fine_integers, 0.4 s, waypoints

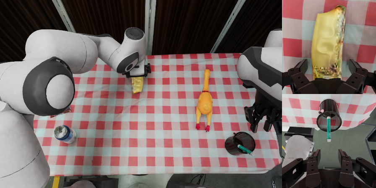R 284 -406 236, -64 -10 -76, 15 -99 0, 38. L 586 58 15, 0 1 -100, -13 99 1, 85. Camera 108 -2 899, 39 3 -92, 5 -100 -1
28352,-40632,23633,28929,2140,-10604,3813,58615,5777,1516,2055,-31323,-156,8479

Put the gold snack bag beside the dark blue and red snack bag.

28346,-40631,23640,28931,2142,-10607,3823,58770,5738,1277,2071,-31355,-45,8079
